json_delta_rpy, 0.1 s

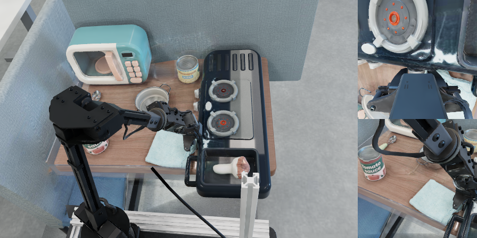R 282 -147 31, 41 -7 -91, -91 2 -42, 30. Camera -205 -248 744, 59 15 -79, 8 -99 -13

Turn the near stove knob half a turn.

{"arm": {"position": {"x": 0.5, "y": 5.0, "z": 0.8}, "rotation": {"roll": 0.1, "pitch": 0.2, "yaw": 0.2}, "grip": 0.78}}
